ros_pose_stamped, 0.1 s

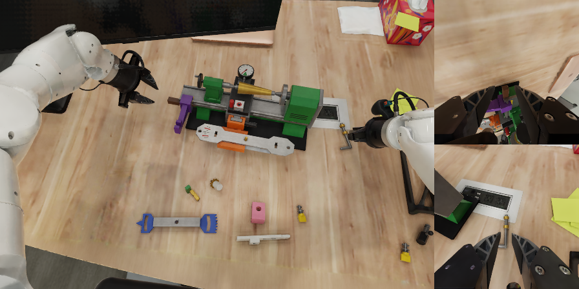R 559 -356 57, 48 20 -85, 31 -95 -4, 21. L 594 239 100, 25 -48 -84, 94 -8 33, 39. Camera 81 -15 802, 47 6 -88, 13 -99 0
right_pose: {position: {x: 0.5585, y: -0.3561, z: 0.0568}, orientation: {x: -0.951, y: -0.146, z: -0.263, w: 0.064}}
right_gripper: {position: 0.0206}
left_pose: {position: {x: 0.5941, y: 0.2394, z: 0.0997}, orientation: {x: 0.734, y: 0.619, z: -0.062, w: 0.274}}
left_gripper: {position: 0.0394}

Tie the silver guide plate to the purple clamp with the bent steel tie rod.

right_pose: {position: {x: 0.5594, y: -0.3529, z: 0.0396}, orientation: {x: -0.952, y: -0.148, z: -0.259, w: 0.064}}
right_gripper: {position: 0.0197}
left_gripper: {position: 0.0401}
